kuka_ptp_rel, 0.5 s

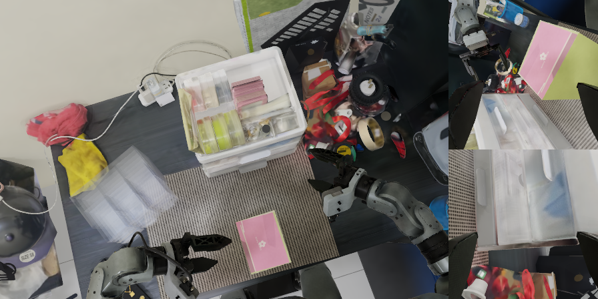R joints -10 -64 7 -10 -4 -19 29, 296 -156 183, 63 64 -45, 63 -8 77, 80. L joints -39 87 -31 -10 -28 -60 -58, 177 82 257, -13 -87 -47, -36 48 -80, 81. Camera 196 25 1006, 22 -1 -97, -26 -96 -5

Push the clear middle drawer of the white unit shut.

R: PTP_REL {A1 2.02, A2 -1.66, A3 -2.21, A4 -0.78, A5 1.75, A6 -0.69, A7 0.38}
R: GRIP(81.5)
L: PTP_REL {A1 0.52, A2 1.82, A3 0.08, A4 1.18, A5 -2.45, A6 -2.30, A7 -1.24}
L: GRIP(81.8)
